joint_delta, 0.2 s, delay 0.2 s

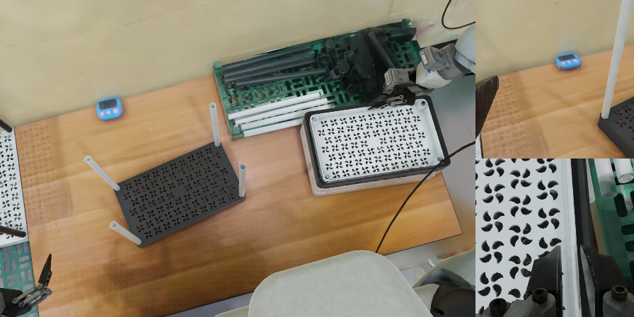R joints -138 -27 71 68 55 15 -64, 482 -371 119, 6 57 -82, 99 -10 0, 13. L joints 103 -69 -100 -116 -35 25 69, 299 458 291, 90 -36 -25, -37 -93 1, 101. Camera 91 83 1208, 30 -8 -95, -25 -97 0

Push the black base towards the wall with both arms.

R539515501520492473478513
